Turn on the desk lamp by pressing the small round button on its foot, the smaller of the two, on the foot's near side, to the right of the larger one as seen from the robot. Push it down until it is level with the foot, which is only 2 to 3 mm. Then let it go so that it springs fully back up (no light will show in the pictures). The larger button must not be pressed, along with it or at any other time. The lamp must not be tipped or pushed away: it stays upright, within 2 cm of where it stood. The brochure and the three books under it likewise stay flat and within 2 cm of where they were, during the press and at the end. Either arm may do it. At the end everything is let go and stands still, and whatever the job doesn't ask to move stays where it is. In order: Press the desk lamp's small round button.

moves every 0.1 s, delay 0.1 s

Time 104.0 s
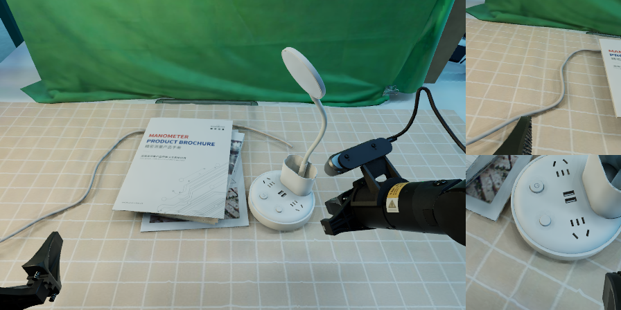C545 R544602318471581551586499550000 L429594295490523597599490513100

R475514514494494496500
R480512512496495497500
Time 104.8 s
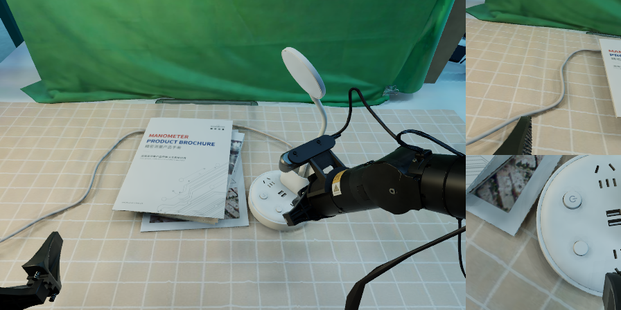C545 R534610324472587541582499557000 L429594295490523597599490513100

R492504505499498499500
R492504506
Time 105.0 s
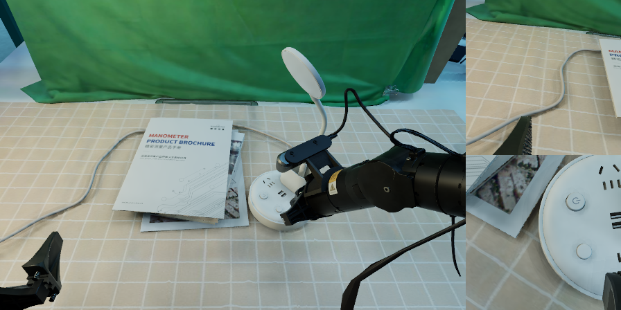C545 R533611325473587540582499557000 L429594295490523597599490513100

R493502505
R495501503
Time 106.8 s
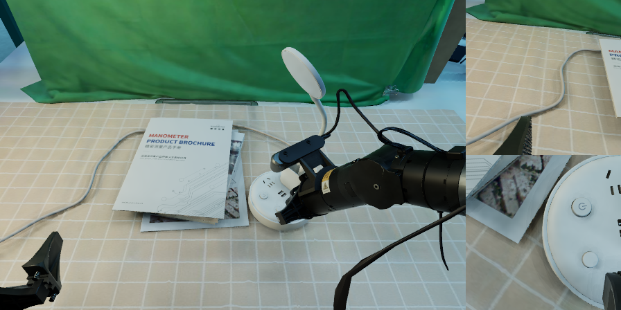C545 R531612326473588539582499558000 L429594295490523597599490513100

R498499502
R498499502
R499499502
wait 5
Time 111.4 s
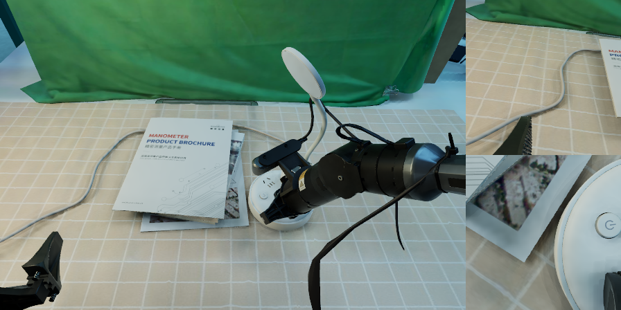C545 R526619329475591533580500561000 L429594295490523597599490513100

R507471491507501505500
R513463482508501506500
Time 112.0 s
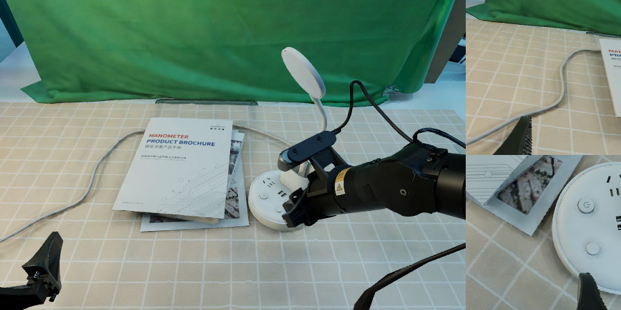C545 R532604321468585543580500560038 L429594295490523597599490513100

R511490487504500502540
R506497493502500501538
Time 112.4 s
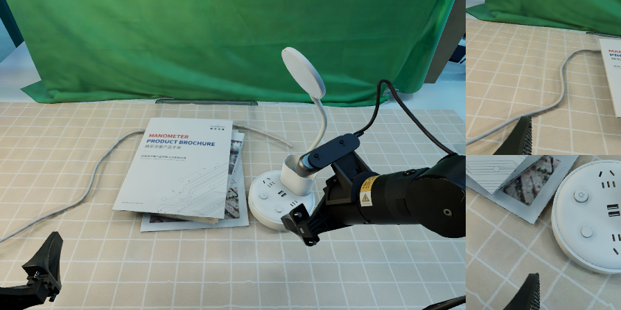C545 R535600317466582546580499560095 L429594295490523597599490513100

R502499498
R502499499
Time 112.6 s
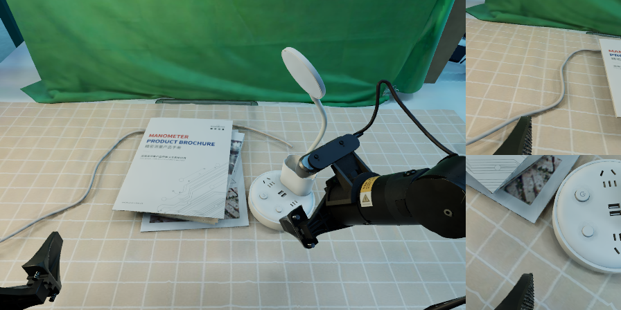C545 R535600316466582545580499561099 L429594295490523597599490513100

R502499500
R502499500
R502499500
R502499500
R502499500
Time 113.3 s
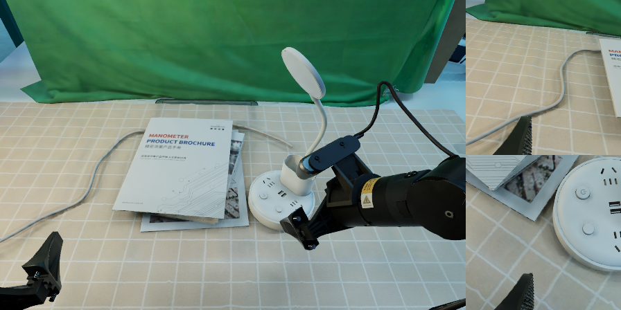C545 R535600316466582545579499561099 L429594295490523597599490513100

R501498501
R501498501
R501498501
R501498501
R501498501
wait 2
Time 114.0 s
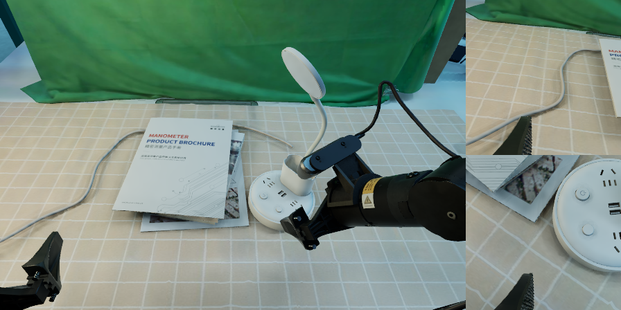C545 R535600316466582546580499561099 L429594295490523597599490513100

hold
hold
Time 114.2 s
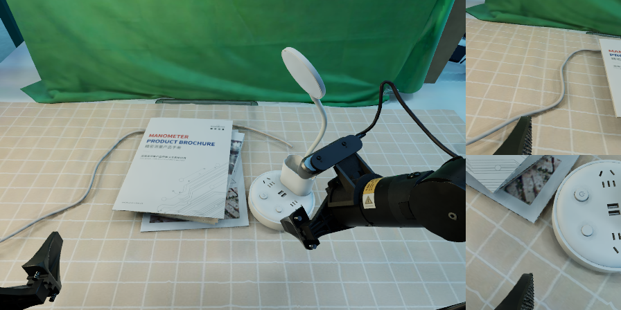C545 R535600316466582546580499560099 L429594295490523597599490513100

hold
hold
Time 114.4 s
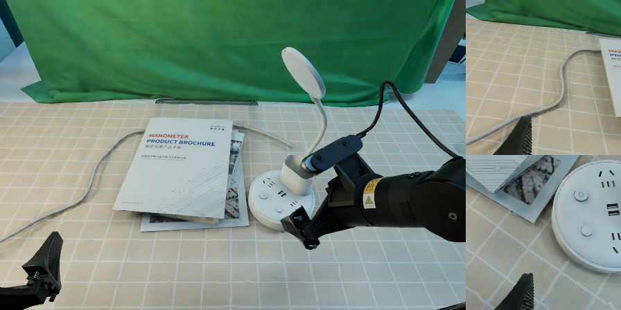C545 R535600316466582546580499560099 L429594295490523597599490513100

hold
hold
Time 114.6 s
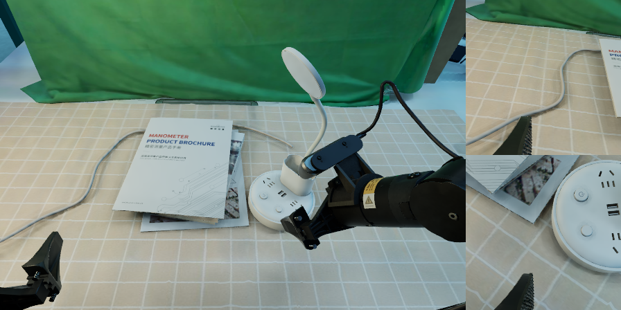C545 R535600316466582546580499560099 L429594295490523597599490513100

hold
hold
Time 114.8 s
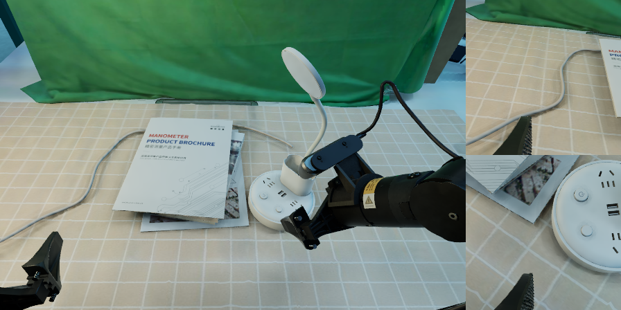C545 R535600316466582546580499560099 L429594295490523597599490513100

hold
hold
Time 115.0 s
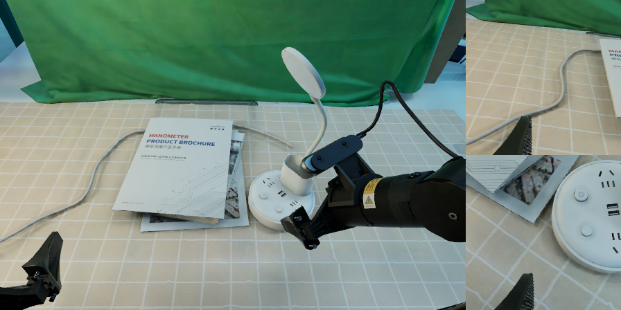C545 R535600316466582546580499560099 L429594295490523597599490513100

hold
hold
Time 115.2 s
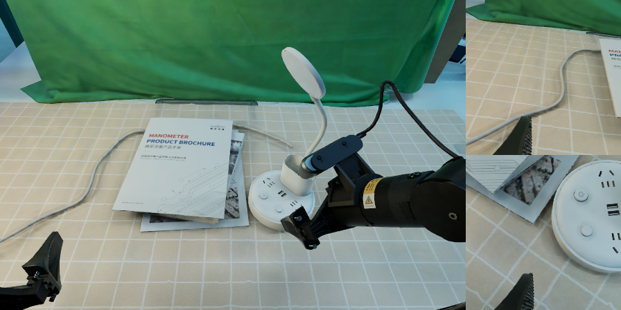C545 R535600316466582546580499560099 L429594295490523597599490513100

hold
hold
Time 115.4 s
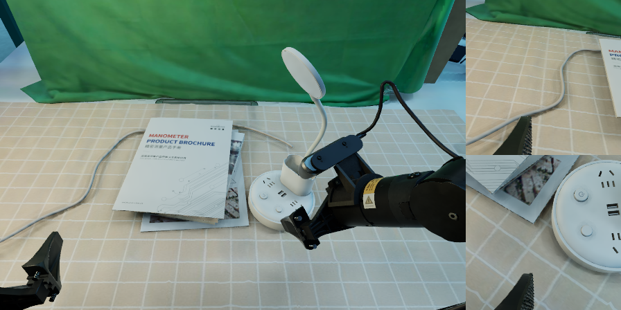C545 R535600316466582546580499560099 L429594295490523597599490513100

done
